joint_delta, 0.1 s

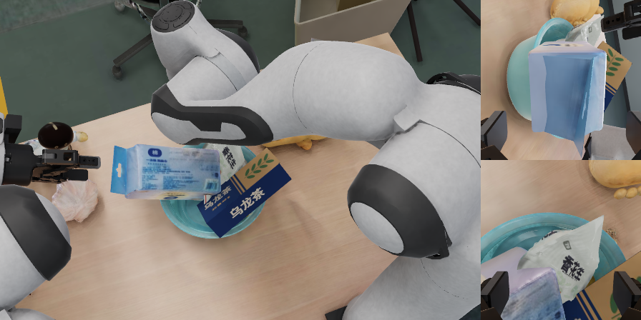R joints 18 1 6 -132 -5 124 9, 436 -74 183, -13 -13 -98, -46 -87 17, 74. L joints 6 13 11 -130 -54 94 24, 436 177 193, -18 -88 -45, -26 -40 88, 85. Camera -88 71 1219, 39 -15 -91, -35 -94 0

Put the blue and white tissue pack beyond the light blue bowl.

R499519498478494541504499 L485498489479480525505500
